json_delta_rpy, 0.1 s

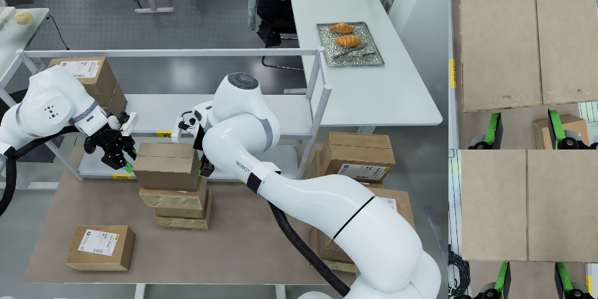R 445 -97 367, -6 37 -93, 99 -6 -9, 45. L 462 122 363, -26 -43 -87, -96 6 26, 46. Camera -7 -210 1118, 56 6 -82, 2 -100 -6

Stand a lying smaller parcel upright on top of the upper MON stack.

{"right": {"position": {"x": 0.9, "y": 6.0, "z": -0.3}, "grip": 0.55}, "left": {"position": {"x": 0.2, "y": -5.2, "z": -0.5}}}
